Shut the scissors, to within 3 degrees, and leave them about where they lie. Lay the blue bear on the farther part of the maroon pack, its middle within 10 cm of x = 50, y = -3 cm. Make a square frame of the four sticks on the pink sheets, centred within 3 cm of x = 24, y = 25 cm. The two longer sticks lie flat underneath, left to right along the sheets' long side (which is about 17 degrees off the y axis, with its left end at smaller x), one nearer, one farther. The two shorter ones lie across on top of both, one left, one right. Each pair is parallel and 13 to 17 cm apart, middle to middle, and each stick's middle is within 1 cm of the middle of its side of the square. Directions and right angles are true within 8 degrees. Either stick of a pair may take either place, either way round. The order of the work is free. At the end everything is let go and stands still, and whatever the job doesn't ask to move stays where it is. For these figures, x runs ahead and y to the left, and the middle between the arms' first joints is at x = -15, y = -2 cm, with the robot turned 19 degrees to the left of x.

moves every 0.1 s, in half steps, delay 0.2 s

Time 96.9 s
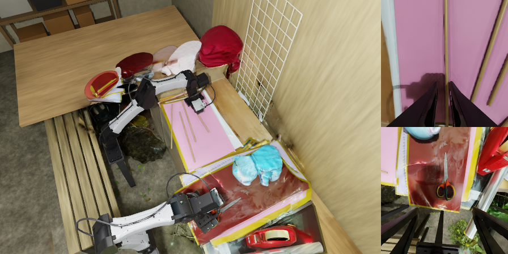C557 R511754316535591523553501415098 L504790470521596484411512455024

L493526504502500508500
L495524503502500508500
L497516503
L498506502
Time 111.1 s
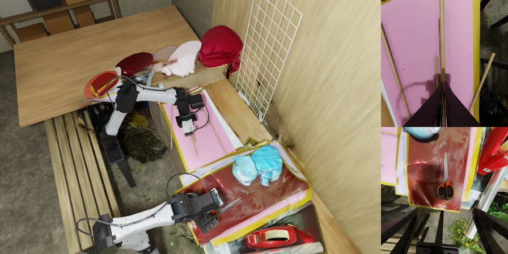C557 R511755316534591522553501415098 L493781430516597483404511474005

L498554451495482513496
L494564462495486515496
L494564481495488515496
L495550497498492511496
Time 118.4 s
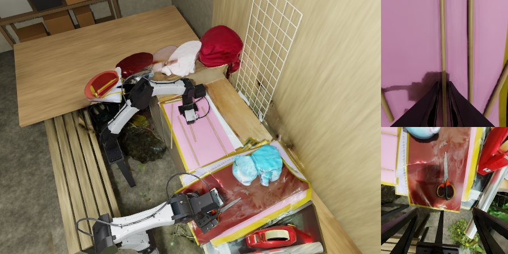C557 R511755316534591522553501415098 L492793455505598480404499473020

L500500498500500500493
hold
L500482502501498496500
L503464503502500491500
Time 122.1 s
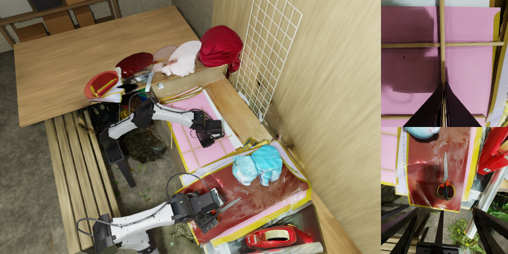C557 R511755316534591522553501415098 L518791415523597510537501407005

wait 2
L500498498498500500516
L500496498498500500516
L502480498500500498513
L502466498499500494500
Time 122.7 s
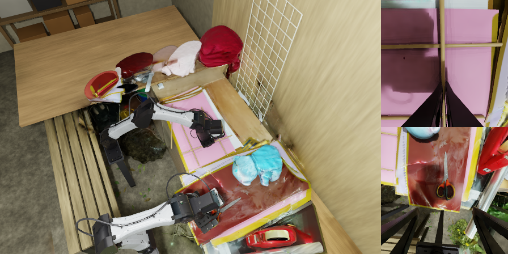C557 R511755316534591522553501415098 L518791415523597510537500407013

L497436505499496488500
L492406510500492482500
L451402547501464477500
L413412582505438476500
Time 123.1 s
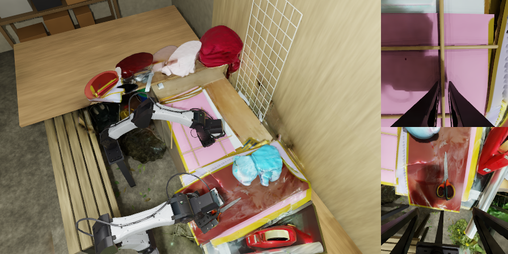C557 R511755316534591522553501415098 L518789415525596510537500407019

L378442618506412480500
L373462642508396480500
L372476648510390479500
L367480643512388479500
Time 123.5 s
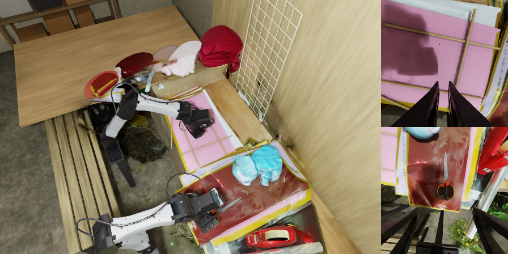C557 R511755316534591522553501415098 L503777425528594518561497421019

L375480631512394481500
L379478622510400481500
L404482596509420486500
L422488574508438490500
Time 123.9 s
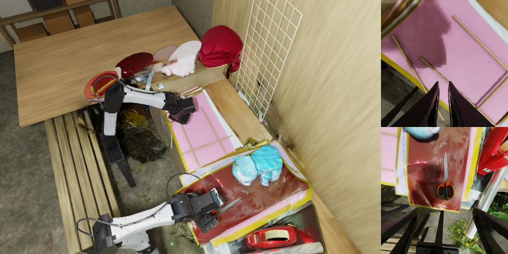C557 R511755316534591522553501415098 L483776446519592535593495463019

L452492541507462494500
L465496520506478499500
L475496509504488501500
L477496507504492501500
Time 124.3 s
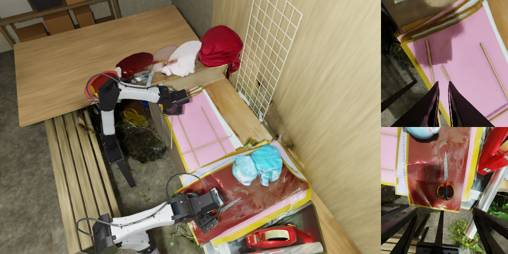C557 R511755316534591522553501415098 L474774457513590541599490491019

L479496507504494501500
L479496507505496503500
L483494506
L489496506
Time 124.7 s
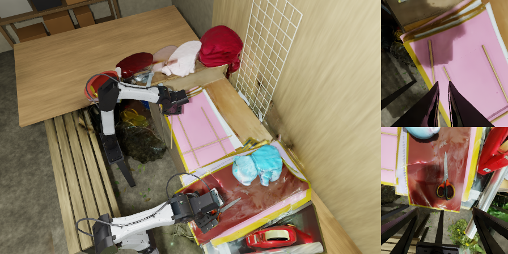C557 R511755316534591522553501415098 L473774457512590542599490493019

L491500504
L494502501
L496502499
hold
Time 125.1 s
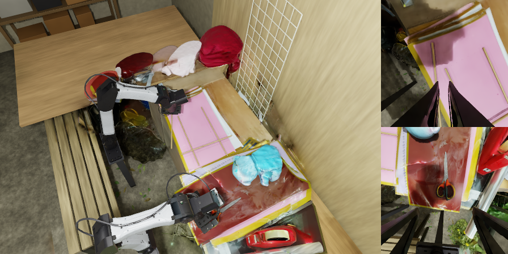C557 R511755316534591522553501415098 L471773458511589544599490494020

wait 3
L498518498490498500500
L494534501482496502500
L487570499466492505500
L486602493453490510500
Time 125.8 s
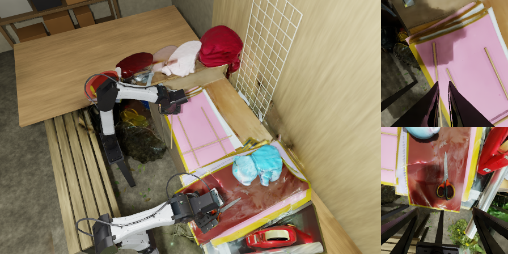C557 R511755316534591522553501415098 L470774458510590543599491495020

L488614484456492514500
L491606477463496516500
L500574473475500509500
L506550478483502506500
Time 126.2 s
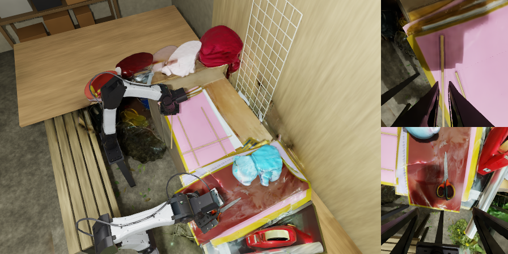C557 R511755316534591522553501415098 L466785460502596529600497503020

L507534486488502503500
L506526489490500502500
L506524489492500502500
L506522491492500502500
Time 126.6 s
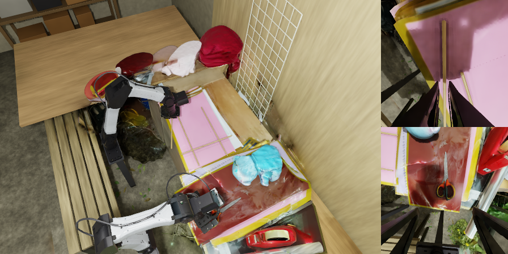C557 R511755316534591522553501415098 L466790459500597524600500503020

L506522491492500502500
L506522491492500502500
L506518491494500499500
L507508494
L505500497
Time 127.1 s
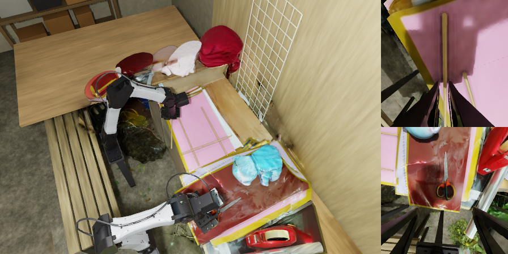C557 R511755316534591522553501415098 L466793458498598522600501503020

L505500497
L503500497
L503500497
hold
L502500498498502500480
L502500498498502500480
L500500500500502500494
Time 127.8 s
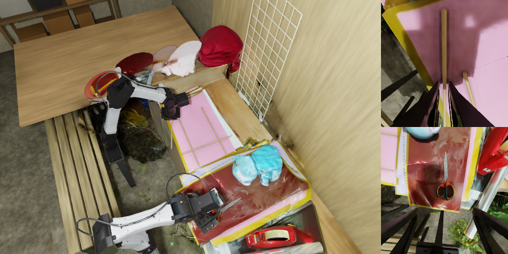C557 R511755316534591522553501415098 L466793457498598521600501503013

hold
L503482503503500495500
L505466503504500491500
L513426505508504480496
L522388510514506470496
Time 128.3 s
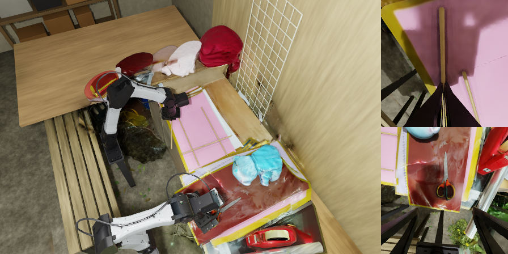C557 R511755316534591522553501415098 L467793457499598520600500503005

L565378507518542472496
L605392502520578479496
L638432495522610495496
L648468487520628508496
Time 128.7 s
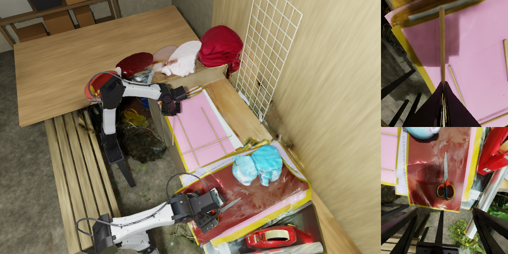C557 R511755316534591522553501415098 L473780458514596524599487495005

L643500480520636518496
L634512477521640522496
L610534479516628525496
L589556477512614528496
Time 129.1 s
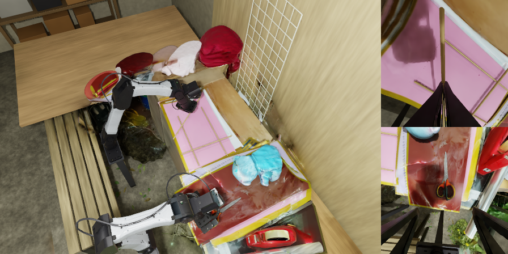C557 R511755316534591522553501415098 L498775458528594519580488441005

L541572479504578528496
L502576481500548529496
L480554484499526523496
L488526492501516512496
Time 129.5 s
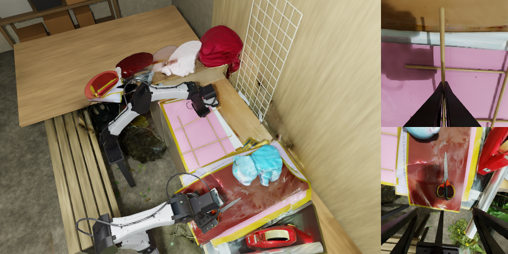C557 R511755316534591522553501415098 L513785456525596509543497410005

L501504496503510503496
L504496499502508500496
L504496499502506500496
L504496499
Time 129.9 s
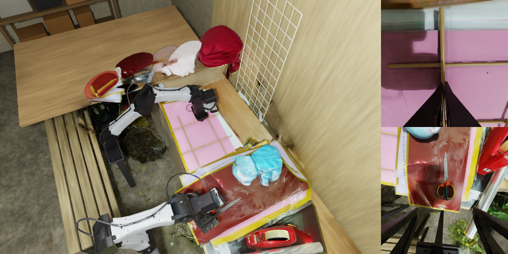C557 R511755316534591522553501415098 L511791455518598506537499407005

L504496499
L504496499
L504496499
L504498499
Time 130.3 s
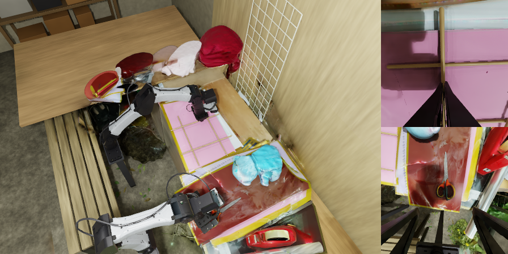C557 R511755316534591522553501415098 L511791455518598506536499407005

hold
hold
hold
hold
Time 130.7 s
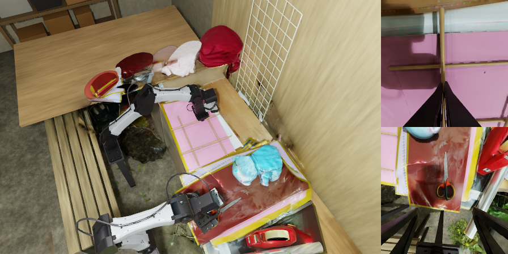C557 R511755316534591522553501415098 L512790454519598506535499406005

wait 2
L496492501
L494486499502500498496
L489492498
L485496497502500500496
L487490499
L489490498
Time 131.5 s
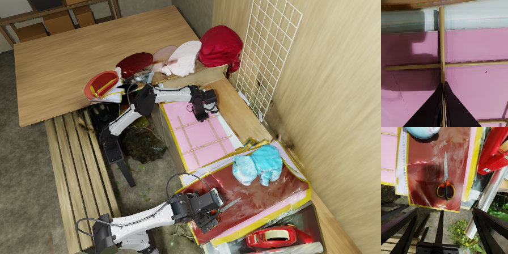C557 R511755316534591522553501415098 L511791454519598506534499406005

L487490499
L487490499
L487490497
L487490499
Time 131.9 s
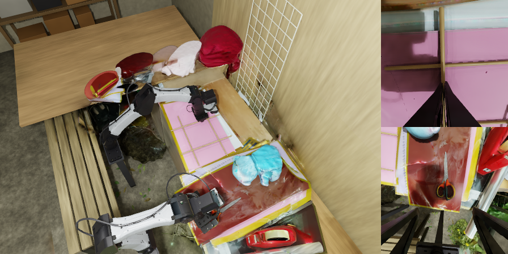C557 R511755316534591522553501415098 L511791454519598506534499406005

L489490498
L494488499
L496488499
L498490500
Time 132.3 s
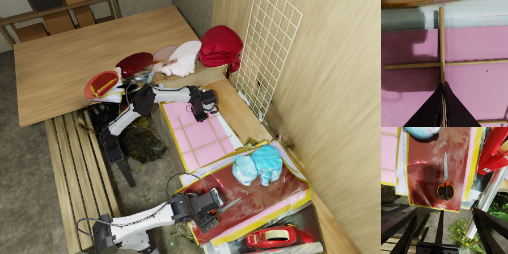C557 R511755316534591522553501415098 L510791454519598506534499406005

L500490500
L502492502
L504492501
L506494501
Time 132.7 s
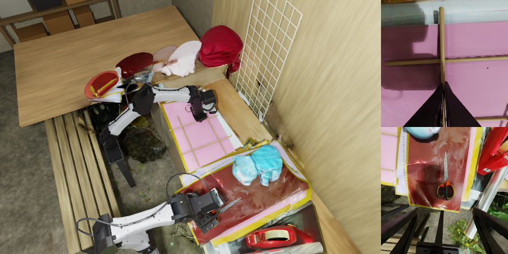C557 R511755316534591522553501415098 L509791453517598506534500406005

L506494501
L504496501
L504498501
L504498501
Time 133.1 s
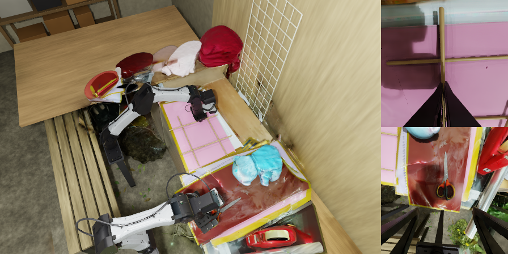C557 R511755316534591522553501415098 L509790454518598506534500406005

L504498501
L504500501
L504500501
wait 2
L502500500500498500540
L500498500500498500540
L502484502500500498540
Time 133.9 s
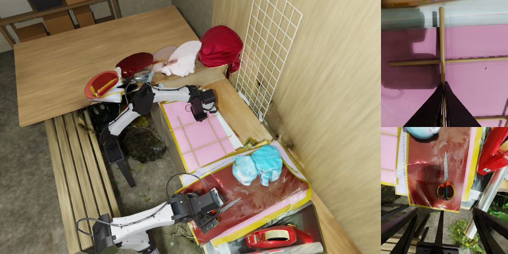C557 R511755316534591522553501415098 L509790454519598507534500406011

L504472501501500496540
L507442503504500489540
L509414504504498483529
L492388481506498480513
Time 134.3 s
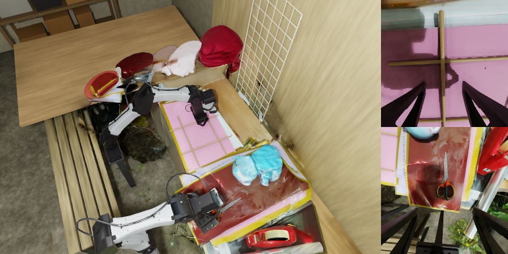C557 R511755316534591522553501415098 L510789454519598507534500406077

L470380457506498480505
L442388431505496485500
L433396416505494487500
L431406417506492489500
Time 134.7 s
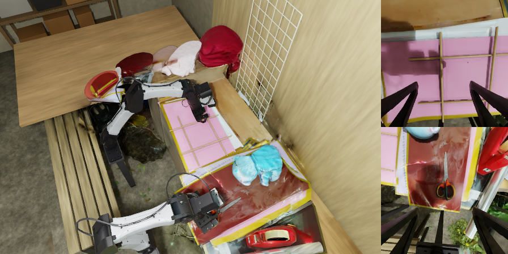C557 R511755316534591522553501415098 L509774452528595510534500406097

L432412420504488489500
L426418422504488491500
L422422423503486495500
L426432432503486497500
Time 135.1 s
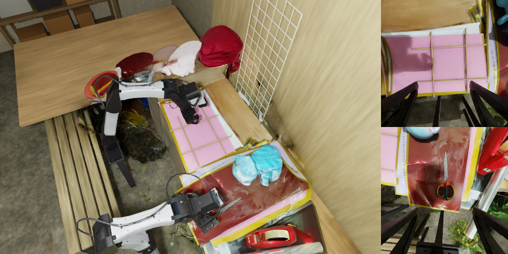C557 R511755316534591522553501415098 L497752434539591513533499406097

L433442443504486499500
L445466465503486503500
L459482478503486505500
L476496495501488506500
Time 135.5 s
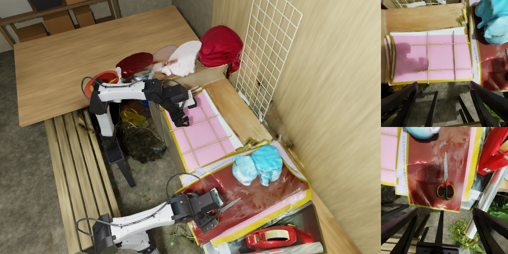C557 R511755316534591522553501415098 L486737421545588515535498406097

L488502503501490506500
L497502507501492504500
L501500506502494502500
L503498505
